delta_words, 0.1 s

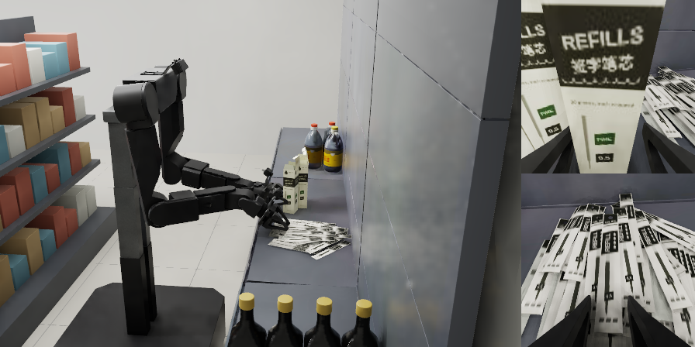R 89 808 1678, 84 52 -15, -18 1 -98, 37. L 104 786 1868, 93 9 -35, -35 0 -94, 65. Camera 840, 0 34 94, 100 0 0

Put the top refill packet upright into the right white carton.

R close 1 L close 1
